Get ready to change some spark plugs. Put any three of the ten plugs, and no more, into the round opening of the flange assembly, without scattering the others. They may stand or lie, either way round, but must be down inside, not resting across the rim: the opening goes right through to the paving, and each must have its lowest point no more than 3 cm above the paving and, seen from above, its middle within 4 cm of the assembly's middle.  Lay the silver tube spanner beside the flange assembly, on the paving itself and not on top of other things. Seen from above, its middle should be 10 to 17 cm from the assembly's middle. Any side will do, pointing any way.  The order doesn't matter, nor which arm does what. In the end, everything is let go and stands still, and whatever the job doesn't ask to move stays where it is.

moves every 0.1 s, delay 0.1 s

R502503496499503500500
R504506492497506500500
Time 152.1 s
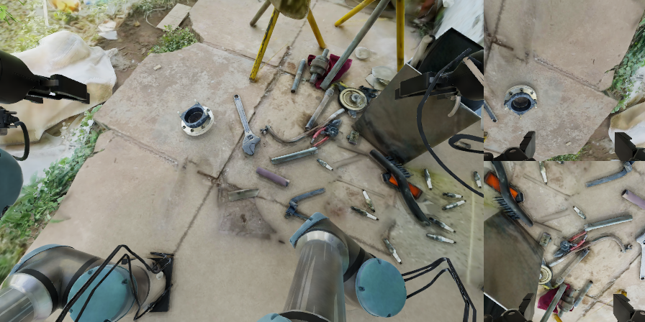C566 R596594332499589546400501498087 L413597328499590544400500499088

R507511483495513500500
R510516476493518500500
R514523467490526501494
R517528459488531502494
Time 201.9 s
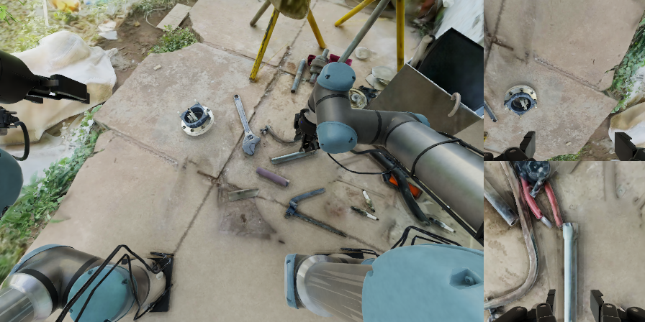C566 R557674343500600500528500404043 L413597328499590544400500499088

R502515498
R501508499
R500504499
R500502500
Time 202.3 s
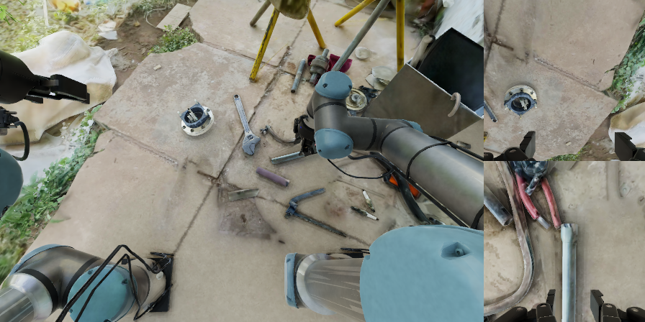C566 R557677342500600500528500404043 L413597328499590544400500499088

hold
hold
hold
hold
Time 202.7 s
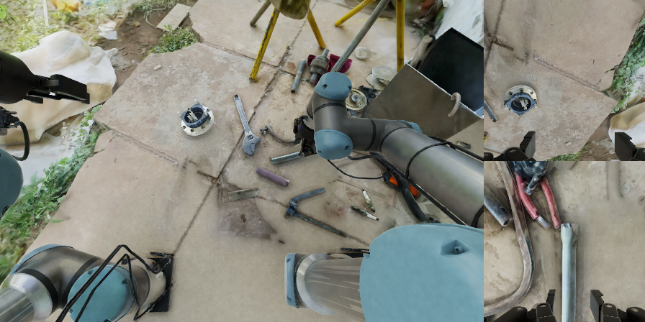C566 R557678342500600500528500404043 L413597328499590544400500499088

hold
R500507501
R500514501
R500525502
R501534502
R501538502
R501540501
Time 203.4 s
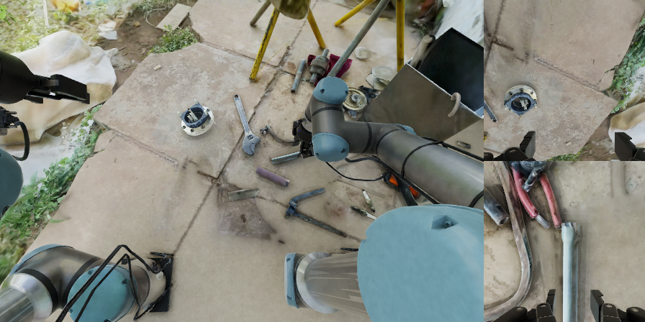C566 R557685343500600500528500404043 L413597328499590544400500499088

R500535501
R500530500
R500522500
R500517500
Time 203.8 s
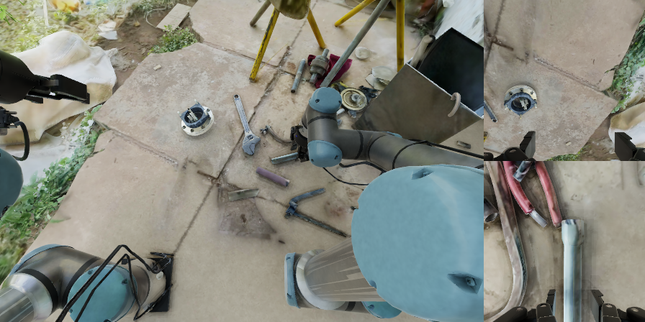C566 R557692343500600500528500404043 L413597328499590544400500499088

R500511500
R500507500
R500503500
hold
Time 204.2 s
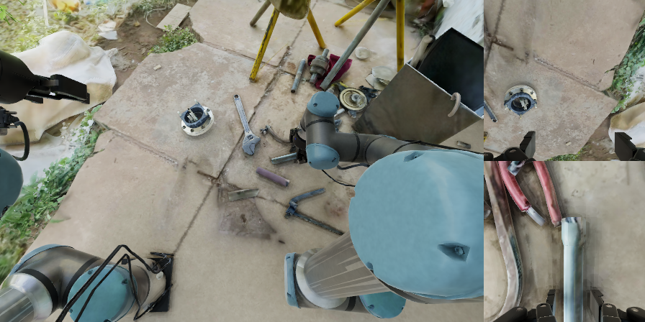C566 R557695343500600500528500404043 L413597328499590544400500499088

hold
hold
hold
R500499500500500500460
R500499500500500500460
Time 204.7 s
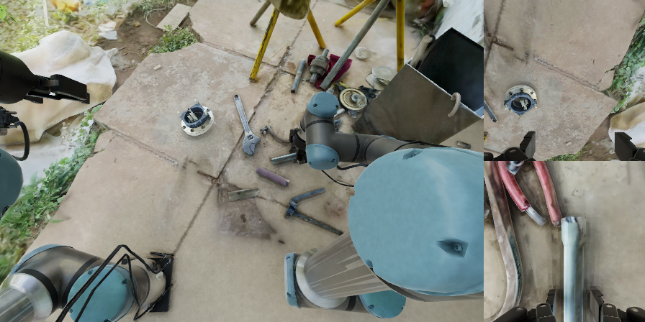C566 R557695343500600500528500404043 L413597328499590544400500499088

R500499500500500500460
hold
R500499501500500500468
R500499501500500500478
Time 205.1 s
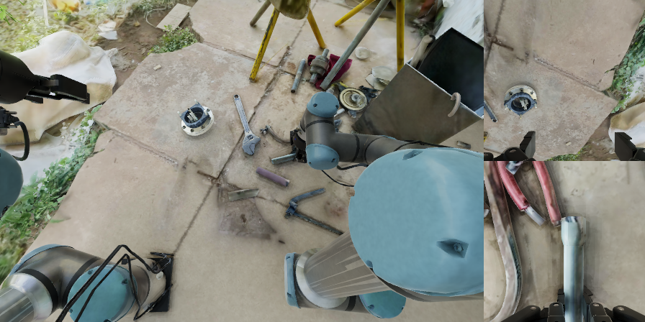C566 R557695343500600500528500404022 L413597328499590544400500499088

R500492501500500500478
R500484501500500500478
R498468501
R497453500
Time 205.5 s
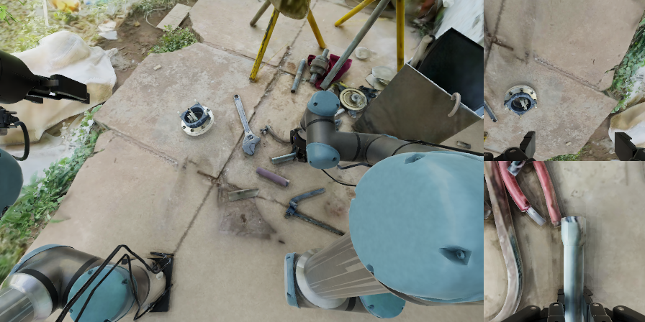C566 R557693343500600500528500404022 L413597328499590544400500499088

R480441500500498500490
R463432500500496500490
R438443500500493500490
R418457500500491500490
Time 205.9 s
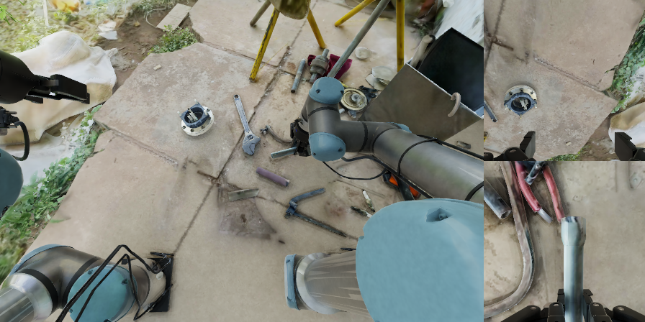C566 R552679343500600500530500405022 L413597328499590544400500499088

R402472499500489500490
R393483499500488500490
R388491499500487500490
R386495499500487500490
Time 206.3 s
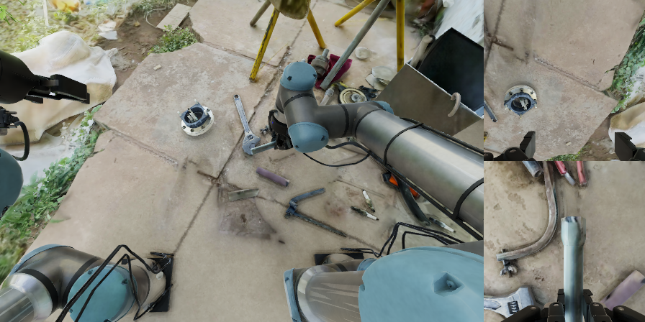C566 R525671344500600500540500408022 L413597328499590544400500499088

R385497498500487500490
R385498498500487500490
R385499498500488500490
R385500498500488500490
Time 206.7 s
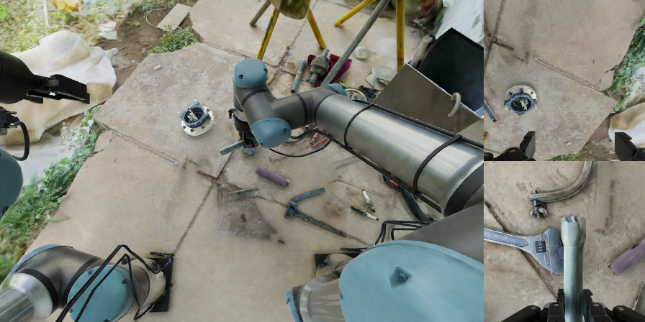C566 R498670344500600500550500413022 L413597328499590544400500499088

R392512498500488500490
R400525498500489500490
R422540498500491500490
R443552498500494500490
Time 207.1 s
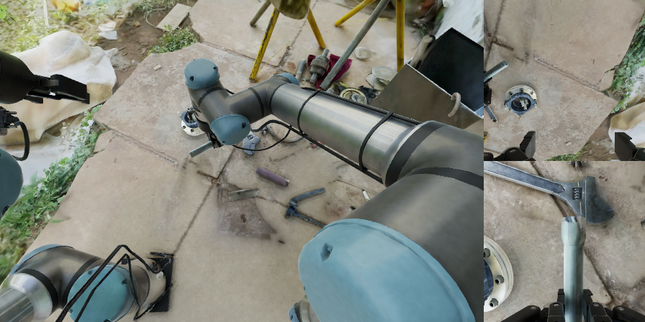C566 R476673344500600500557500418022 L413597328499590544400500499088

R464555499500496500490
R479555499
R489547500
R494539499
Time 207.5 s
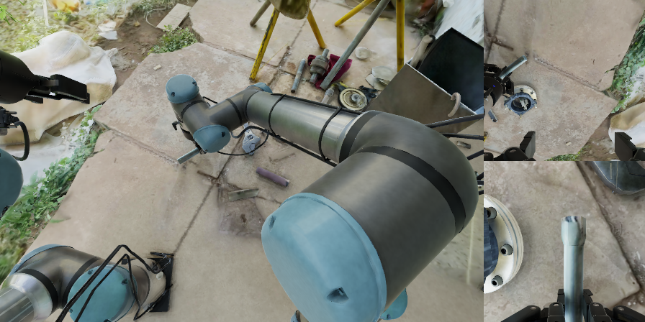C566 R468687344500600500559500420022 L413597328499590544400500499088

R498531498
R499523498
R500516499
R500511499
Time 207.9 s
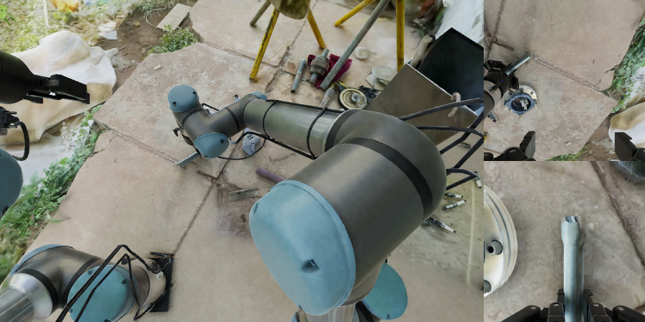C566 R467692344500600500560500420022 L413597328499590544400500499088

R500507499
R500505499
R500504499
R500503499
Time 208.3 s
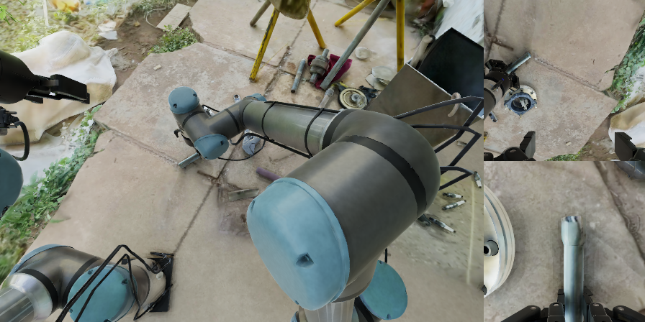C566 R467693344500600500560500420022 L413597328499590544400500499088

R500502499
hold
hold
R500499500500500500524
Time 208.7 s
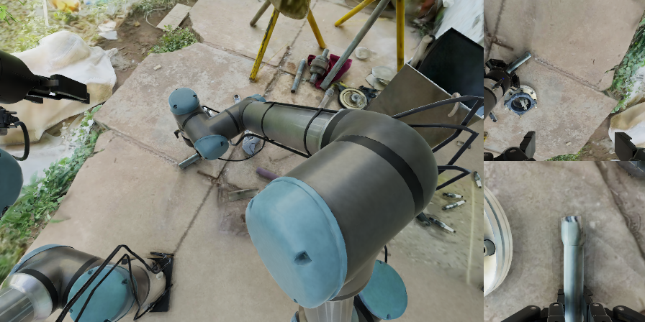C566 R467694344500600500560500420022 L413597328499590544400500499088

R500499500500500500524
R500499500500500500524
R500499500500500500524
R500492500500500500520
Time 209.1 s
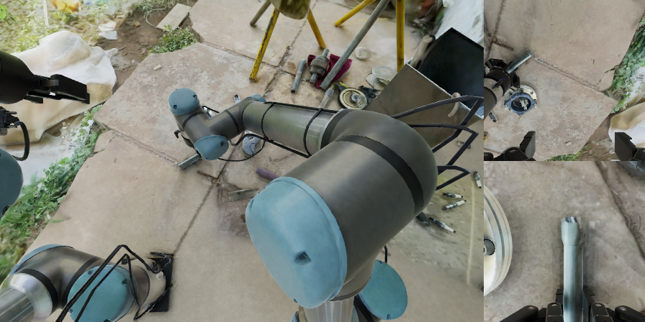C566 R467694344500600500560500420040 L413597328499590544400500499088

R500486500500500500506
R500471500
R500459501
R505442497500500500505
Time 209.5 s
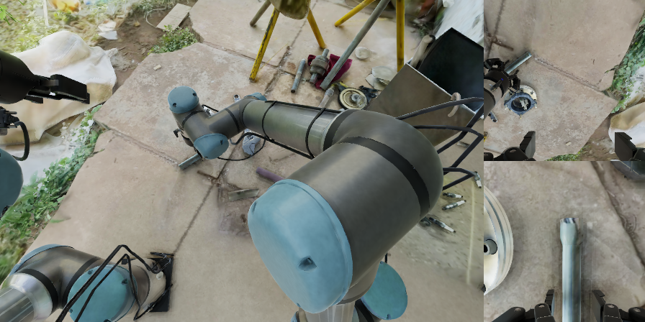C566 R467690343500600499560500420046 L413597328499590544400500499088

R511430494500500500505
R525426485500500500518
R537427477500500500518
R546437471501500500526
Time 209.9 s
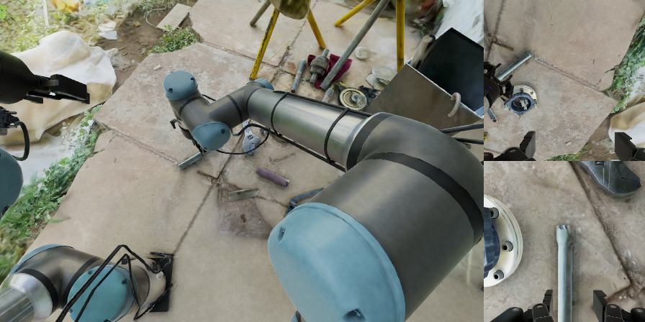C566 R471674341500600500560500420051 L413597328499590544400500499088

R551448467500500500524
R549458468500500500523
R546466471500500500519
R538474476500500500515
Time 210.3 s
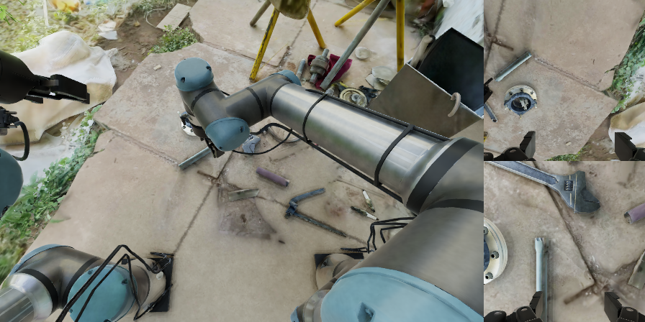C566 R484661333500600500560500420078 L413597328499590544400500499088

R531479480500500500512
R521486486500500500507
R514491491500500500505
R508495495
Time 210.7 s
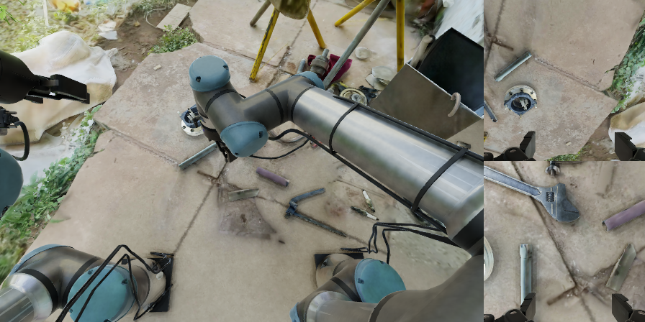C566 R489657329500600499560500420087 L413597328499590544400500499088

R504498498
R502499499
hold
hold
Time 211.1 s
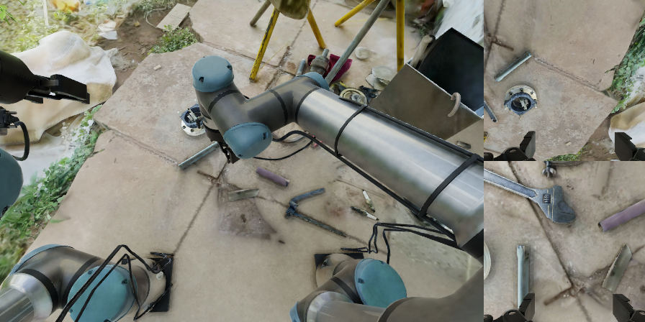C566 R490656328500600499560500420087 L413597328499590544400500499088

hold
hold
hold
hold
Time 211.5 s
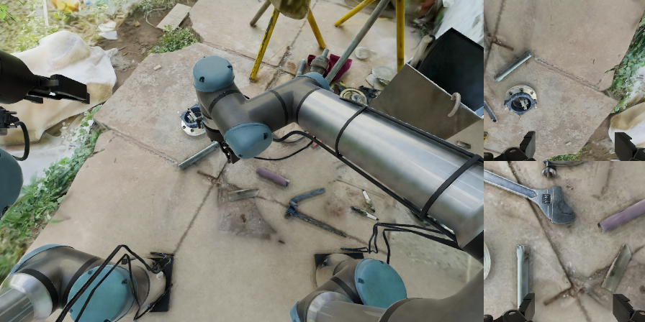C566 R490656328500600500560500420087 L413597328499590544400500499088

hold
hold
hold
hold
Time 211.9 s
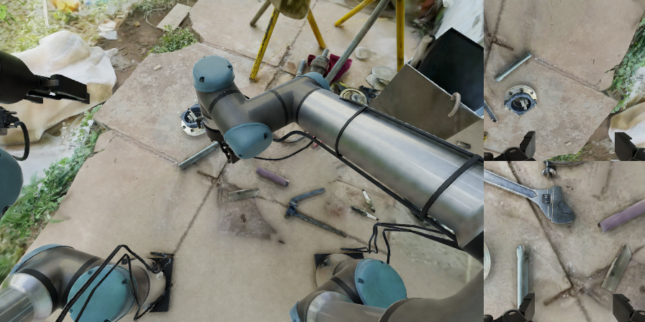C566 R490656328500600500560500420087 L413597328499590544400500499088

hold
hold
hold
hold
